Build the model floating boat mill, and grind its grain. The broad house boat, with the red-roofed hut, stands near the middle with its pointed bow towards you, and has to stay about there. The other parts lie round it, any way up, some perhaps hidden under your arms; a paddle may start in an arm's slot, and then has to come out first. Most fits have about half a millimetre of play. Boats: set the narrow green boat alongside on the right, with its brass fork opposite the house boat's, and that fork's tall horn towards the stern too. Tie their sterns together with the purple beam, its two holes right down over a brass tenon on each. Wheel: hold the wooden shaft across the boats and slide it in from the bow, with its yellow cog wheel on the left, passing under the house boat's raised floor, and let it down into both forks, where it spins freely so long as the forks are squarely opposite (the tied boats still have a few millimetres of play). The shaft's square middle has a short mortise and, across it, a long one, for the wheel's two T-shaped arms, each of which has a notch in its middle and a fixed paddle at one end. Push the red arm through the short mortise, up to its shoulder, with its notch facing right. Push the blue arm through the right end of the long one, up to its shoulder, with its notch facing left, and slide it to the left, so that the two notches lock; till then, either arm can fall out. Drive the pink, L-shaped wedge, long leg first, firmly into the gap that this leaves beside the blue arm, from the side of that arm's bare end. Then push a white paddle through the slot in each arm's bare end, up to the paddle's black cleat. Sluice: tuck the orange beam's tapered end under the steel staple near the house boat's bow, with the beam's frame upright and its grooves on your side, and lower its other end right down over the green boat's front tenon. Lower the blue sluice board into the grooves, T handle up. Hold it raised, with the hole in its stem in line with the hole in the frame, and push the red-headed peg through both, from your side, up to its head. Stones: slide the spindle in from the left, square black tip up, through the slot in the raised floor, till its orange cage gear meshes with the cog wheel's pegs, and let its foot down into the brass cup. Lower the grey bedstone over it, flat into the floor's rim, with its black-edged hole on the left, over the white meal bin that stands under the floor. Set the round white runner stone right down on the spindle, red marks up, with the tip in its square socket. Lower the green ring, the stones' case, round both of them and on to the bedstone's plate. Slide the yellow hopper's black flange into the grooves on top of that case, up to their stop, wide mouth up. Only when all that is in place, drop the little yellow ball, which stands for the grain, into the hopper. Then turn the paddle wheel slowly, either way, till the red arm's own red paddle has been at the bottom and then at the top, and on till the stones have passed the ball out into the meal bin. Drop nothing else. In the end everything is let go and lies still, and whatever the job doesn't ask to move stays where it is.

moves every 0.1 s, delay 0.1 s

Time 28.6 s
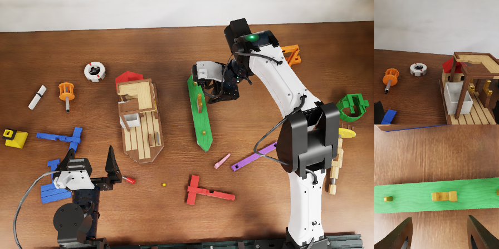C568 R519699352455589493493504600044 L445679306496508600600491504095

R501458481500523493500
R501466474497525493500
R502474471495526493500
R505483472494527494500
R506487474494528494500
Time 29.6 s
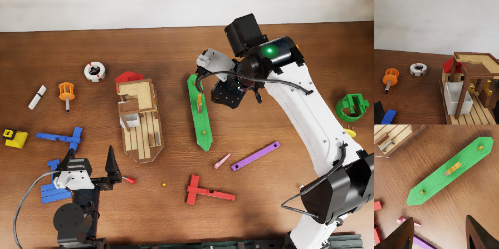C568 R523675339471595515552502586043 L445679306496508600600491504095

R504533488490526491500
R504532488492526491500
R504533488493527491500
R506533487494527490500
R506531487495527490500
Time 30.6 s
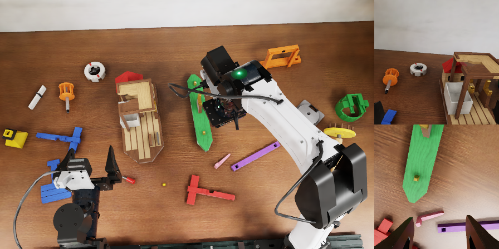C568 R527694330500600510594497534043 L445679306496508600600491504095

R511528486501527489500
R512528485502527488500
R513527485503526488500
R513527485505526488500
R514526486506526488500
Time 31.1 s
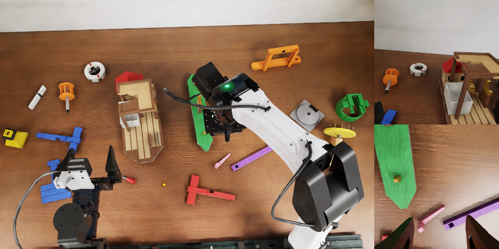C568 R530701325514598510599485503043 L445679306496508600600491504095

R515525485507526488500
R516524485508526488500
R517523485510525488500
R517522486511525488500
R517520486512524488500
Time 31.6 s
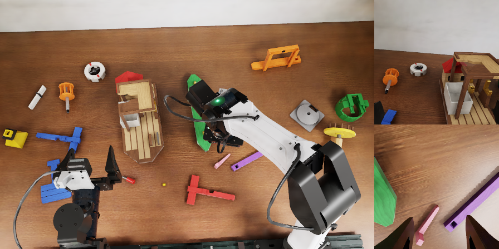C568 R533707321527595512594476474043 L445679306496508600600491504095

R518519486513524488500
R519519486515523488500
R519518486516523488500
R519516486517522489500
R520515487518521490500
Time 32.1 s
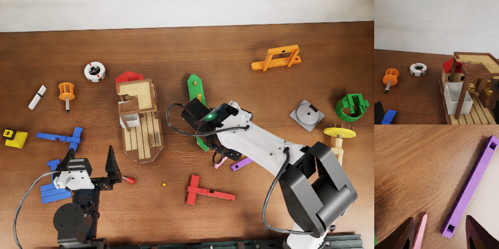C568 R538712317541590516579474445043 L445679306496508600600491504095

R521515487519521490500
R520513488519520490500
R515509491515514492500
R515509492515512493500
R515509492514510493500
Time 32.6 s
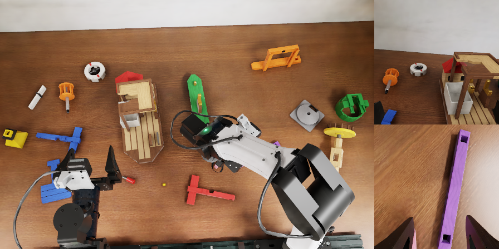C568 R543715313552582523560483422043 L445679306496508600600491504095

R516509490513510492500
R512506493511507493500
R512506493511506494500
R513507492511506494500
R514507491512507493500
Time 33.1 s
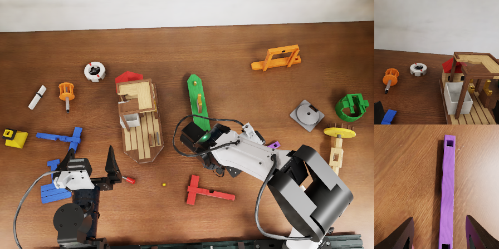C568 R545716312557578526551492414043 L445679306496508600600491504095

R513506492512506494500
R510505494509503494500
R509505495505501494500
R507504496503499495500
R506505496502498495500
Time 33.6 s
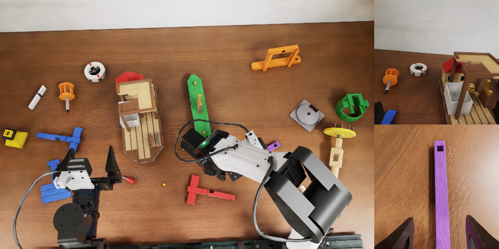C568 R547716311560574529545500410043 L445679306496508600600491504095

R507505495502498495500
R507505495501498495500
R507505495501498495500
R506504495501498495500
R506504495501498495500
R506504496501498495500
R505505496501498495500
R505505496501498495500
R505505496501498495500
R505505496501498495500
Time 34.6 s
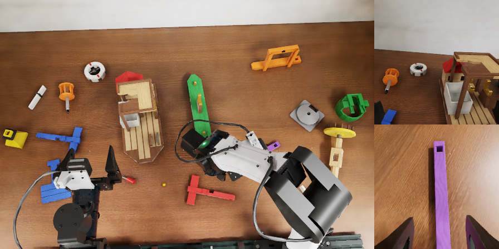C568 R547716311560574530544500410043 L445679306496508600600491504095

R505505496501497495500
R506505496501498495500
R506504496500498495500
R505504496500498496500
R505504496500498496500
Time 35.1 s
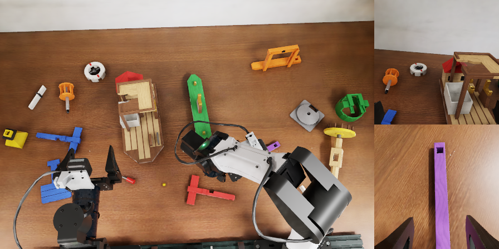C568 R548716311561573531545501411043 L445679306496508600600491504095

R505505496500498496500
R505504497500498496500
R505504496500498496500
R504504496500498496500
R504504496500499496500
R504504497500499496500
R504504497500499497500
R504504497499498497500
R509509501500499497500
R513514505500500498500
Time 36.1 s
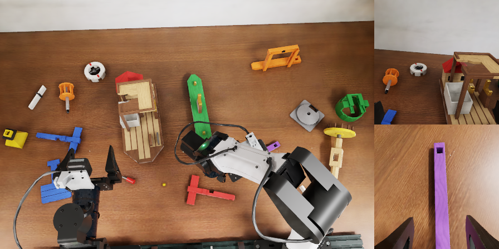C568 R547717311560573532545502411043 L445679306496508600600491504095

R518517505499499496500
R522517502497498494500
R521517499496497492500
R519515497495496492500
R515512496495497492500
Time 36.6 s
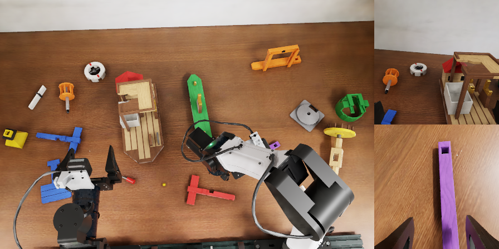C568 R550721314559574533544506410043 L445679306496508600600491504095

R515512496496497493500
R515513498496498493500
R517513498496498493500
R517514497496498493500
R516512496496498493500
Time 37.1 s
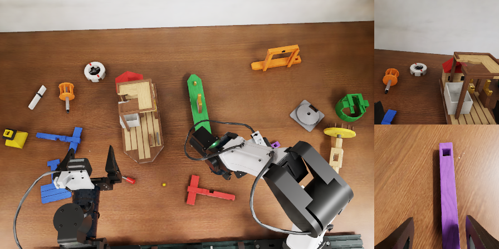C568 R552723315559574534545505411043 L445679306496508600600491504095

R514510495496498493500
R512509494496498494500
R511508494496499494500
R511508494496499494500
R511508495497499494500
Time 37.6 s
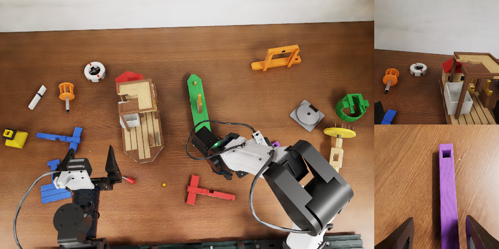C568 R553724316559573534545504411043 L445679306496508600600491504095

R510508495497499495500
R511508495497499494500
R511508494497499494500
R511508494497499494500
R511508494497499494500
R511508494497499494500
R511508494497499494500
R509506496497499496500
R505502498498499498500
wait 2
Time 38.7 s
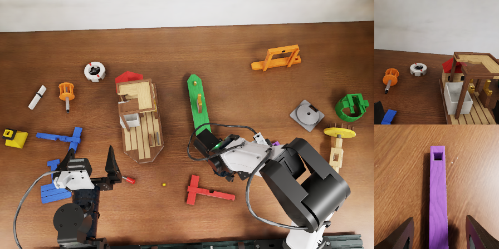C568 R555726314562572532546500411043 L445679306496508600600491504095

hold
R502502501
R503504503
R503504503
R503503500
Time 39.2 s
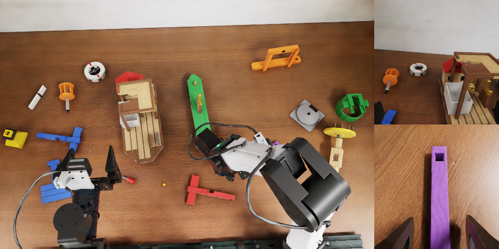C568 R556726315562572532546500411043 L445679306496508600600491504095

R501502499
R501501499500500500460
R500501500501500500460
R500501500500500500483
R500501500500500500484
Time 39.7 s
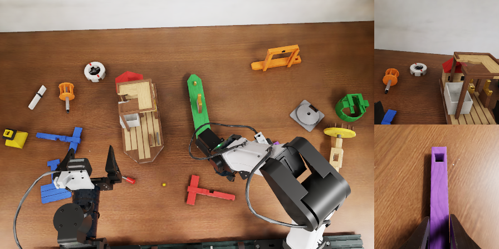C568 R556726315562572532546500411016 L445679306496508600600491504095

R500501500500500500484
R500501500500500500484
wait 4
R500489500
R500478500
R499468502
R494460508503500503490
R491455517502499506490
R490454522499497507490
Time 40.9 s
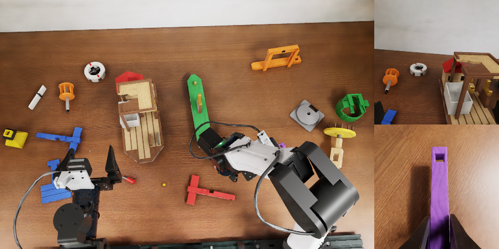C568 R558719313564571529547494412016 L445679306496508600599491504095

R493450529494493510490
R494448532489489512490
R498442533486485514490
R500439532486481515490
R504435528487477515490
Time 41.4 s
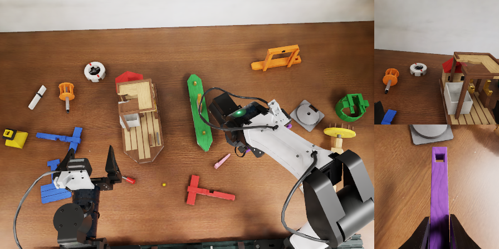C568 R560702323557579523552487416016 L445679306496508600599491504095

R506433524489475515490
R506434519492472514490
R504437516494471513490
R494452515495470512490
R485465516496470511490
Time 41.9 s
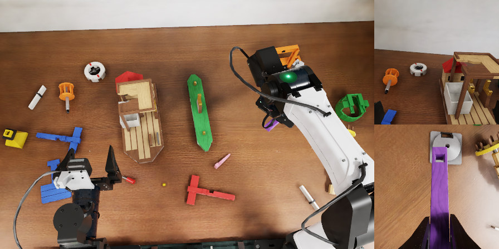C568 R567681332540589523573484434016 L445679306496508600599491504095

R473482517495469511490
R467492519494469510490
R463502520493470510490
R462504521494471510490
R461502523496471511490
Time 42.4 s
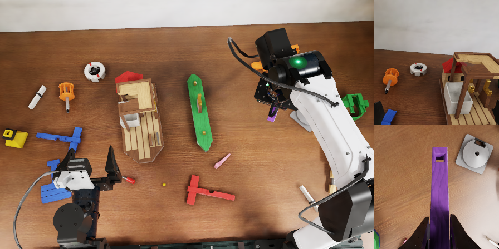C568 R560680339523595523593486466016 L445679306496508600599491504095

R461500523498471511490
R469496516499478509490
R469495513499480509490
R469493514501481509490
R469494514501481509490
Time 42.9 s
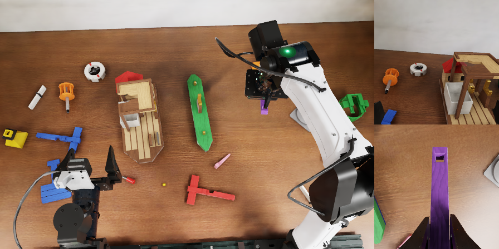C568 R553683345512597522599491489016 L445679306496508600599491504095

R473493510501485508490
R474492509501486508490
R474491509502487508490
R474491509503488508490
R475491508502488507490
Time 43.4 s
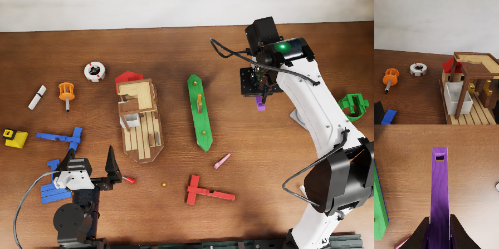C568 R549686349505598521600494504016 L445679306496508600599491504095

R475491507502489507490
R475491507502489507490
R476491507502489507490
R478489507503491507490
R480488505503493507490
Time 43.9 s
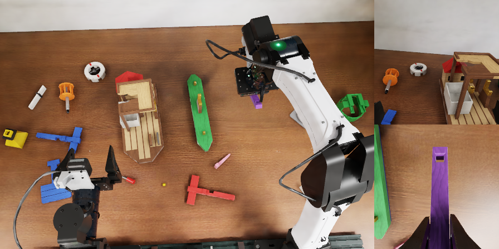C568 R546687350502598521599496513016 L445679306496508600599491504095

R482487504503495507490
R483487503503496506490
R483487503502496506490
R484487503502496506490
R484487503503496506490
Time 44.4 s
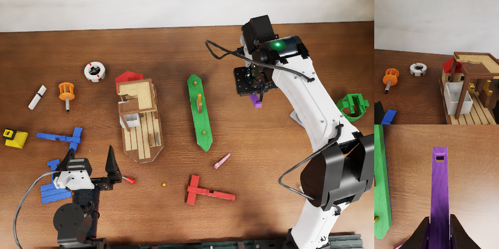C568 R545687351500598521599496514016 L445679306496508600599491504095

R484488502502497506490
R484488502502497506490
R484488502502497506490
R484488502502497506490
R485488502502497506490
R485488502502497506490
R487490501502497505490
R488491501502498504490
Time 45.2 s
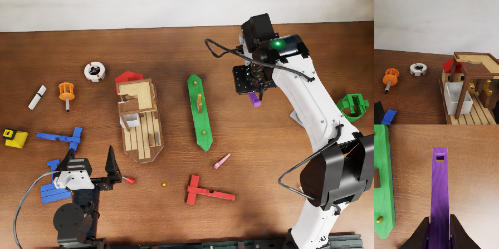C568 R544686351498598521599498515016 L445679306496508600599491504095

R489491501502498503490
R489491501502498503490
R490491501502498503490
R491491501502498503490
R491491501502498503490
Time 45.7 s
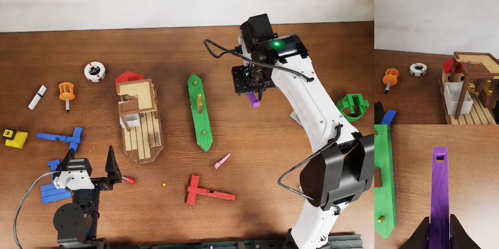C568 R544686351498598522599498516016 L445679306496508600599491504095

R491491502502498503490
R491491501501498503490
R491491501502498503490
R491491501502498503490
R492492501501498503490
R492492501501498503490
R482496506501490505490
R473501511501483507490
R466505514501476508490
R462506515501473509490
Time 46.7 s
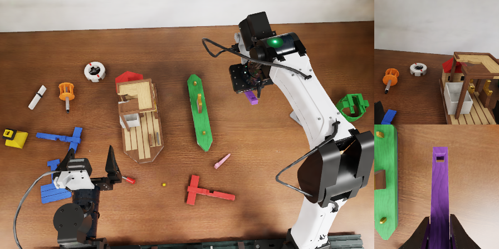C568 R541687353495598521597500523016 L445679306496508600599491504095

R460504514503471510490
R459503514504471511490
R459502512504471511490
R459503512504471511490
R460503511505470512490
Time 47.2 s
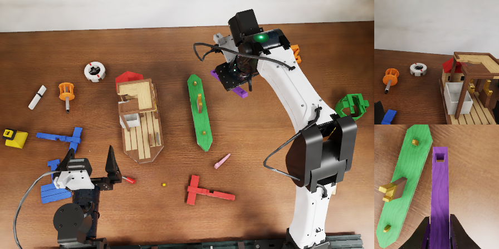C568 R530693360480596518585507552016 L445679306496508600599491504095

R460503510506470512490
R460502509507470512490
R459502508507471512490
R459502507508471513490
R460502506508471513490
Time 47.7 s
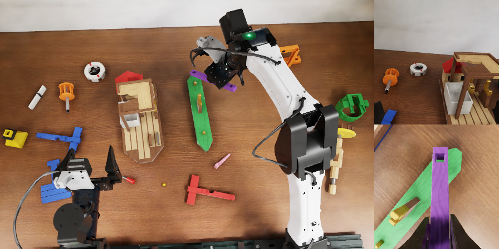C568 R520699365466593514563511577016 L445679306496508600599491504095

R461502505508471513490
R461501504509471514490
R461501503510472514490
R462501502510472515490
R463500501511472515490
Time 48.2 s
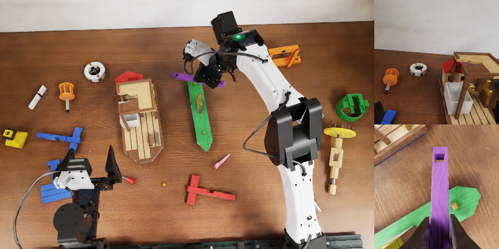C568 R510705369452587509535509593016 L445679306496508600599491504095

R464501500511473515490
R471496498508480512490
R472495497508481512490
R473493498508482512490
R474494498508483512490
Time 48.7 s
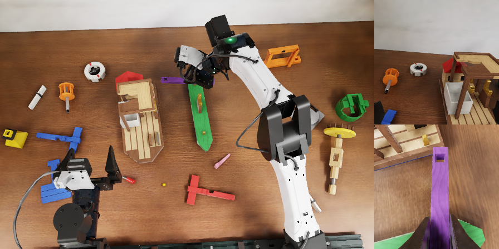C568 R501710371441580505508501600016 L445679306496508600599491504095

R478494497505486510490
R479494496505488509490
R480493496505489509490
R480494495505488510490
R480496494504488510490
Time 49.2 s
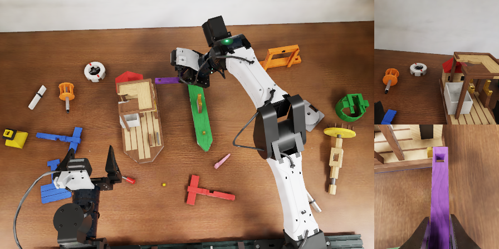C568 R497711371436576503497493600016 L445679306496508600599491504095

R480498495504488509490
R482494496503490509490
R484490496503492508490
R486488495501494507490
R488488495501496506490
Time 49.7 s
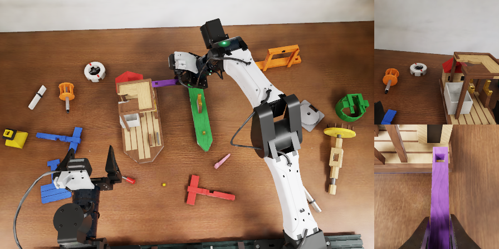C568 R495713371433574500489490599016 L445679306496508600599491504095

R488489496500496506490
R489490495500496505490
R489490494499497505490
R489491494499497505490
R489491494499497505490
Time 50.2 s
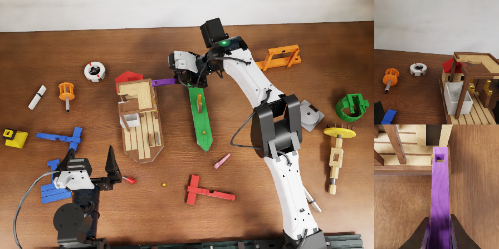C568 R495713372432574501489489599016 L445679306496508600599491504095

R489491494499497505490
R489491494499497505490
R489491494499497505490
R489491494499497505490
R491492495499497504490
R494493497499498503490
R497495499
hold
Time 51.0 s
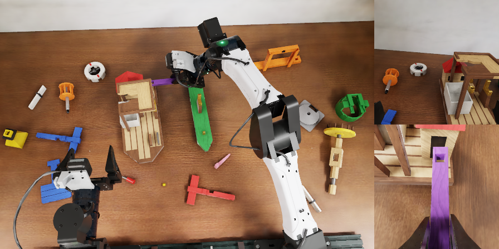C568 R492710370429571499487489598016 L445679306496508600599491504095

hold
hold
hold
hold
hold
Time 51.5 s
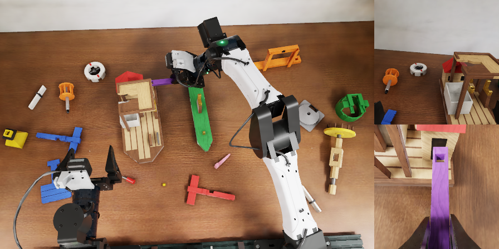C568 R492711370429571498487490599016 L445679306496508600599491504095

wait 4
R500503501
R500506501
R500509501
R499510501500499500490
R499509501
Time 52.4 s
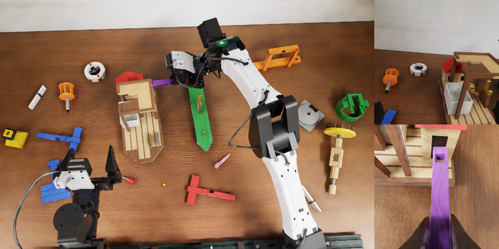C568 R492712370429571497486490599016 L445679306496508600599491504095

R500506501
hold
R500498501
R500498501
R500498501
R500498501
R500498501
R500498501
R500498501
R500498501
R500498501
R500498501
R500498501
R500498501
R500498501
R500498501
R500498501
R500498501
R500498501
R500498501
R500498501
R500498501
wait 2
R500501501
R500503501
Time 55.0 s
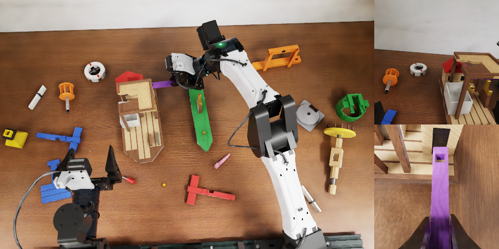C568 R492714370429571497485490598016 L445679306496508600599491504095

R500505500
R500508499
R501510498
R502512496
R502512496497500499490
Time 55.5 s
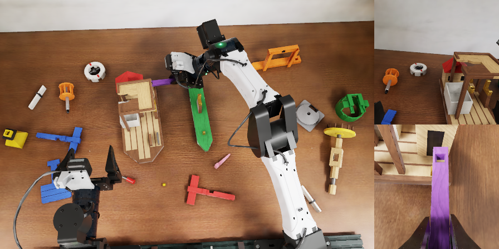C568 R491714372428570499486487598016 L445679306496508600599491504095

R502513495497500499490
R502513495496500499490
R503513494496500499490
R503513494496500499490
R503514494496500498490
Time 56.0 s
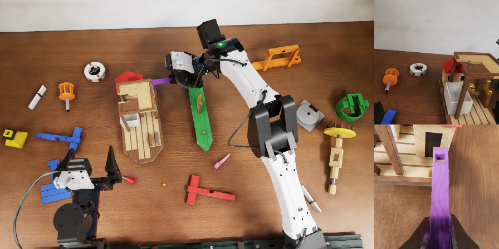C568 R491713372428569499485486598016 L445679306496508600599491504095

R503514494496500498490
R503514494496500498490
R503514494496500498490
R503514494496500498490
R503514494496500498490
R503511495497500498490
R502508497
R502508497
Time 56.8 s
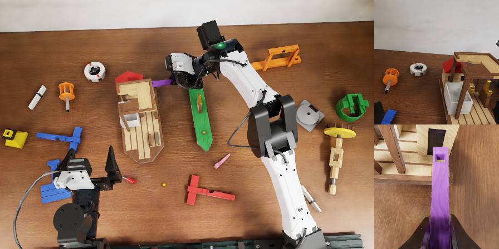C568 R491715372428570498485487598016 L445679306496508600599491504095

R502508497
R502508497
R502508497
R502508497497500499490
R502508497497500499490
R502508498
R502508498
R502507498
R502508498
R502508498
R502508498
R501503498
R501497498499500499490
R502496498
R502495498498501499490
R502495499
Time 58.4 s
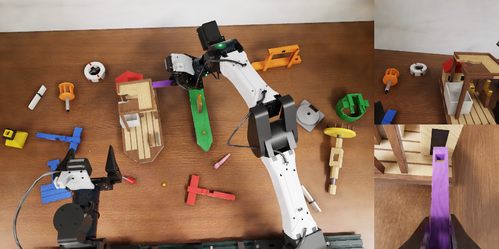C568 R491715371428570497484487598016 L445679306496508600599491504095

R502495500
R500493504
R500493504
R500493504
R500493504
R500493504
R500493504
R500493504
R500493504
R500494504
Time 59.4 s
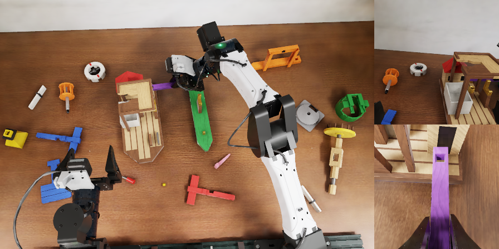C568 R492715369429570495484491598016 L445679306496508600599491504095

R500495504
R500495504
R500495503
R500496503
R500497503
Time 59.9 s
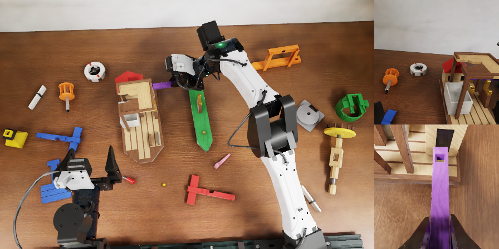C568 R492714370429570495484491598016 L445679306496508600599491504095

R500496503
R500497502
R500497502
R501497502
R501497502
R500497502
R500497502
R501497502
R500497502
R501500504
R503502505
R502502506
R502502505
R502501504
R503500504
R503499504
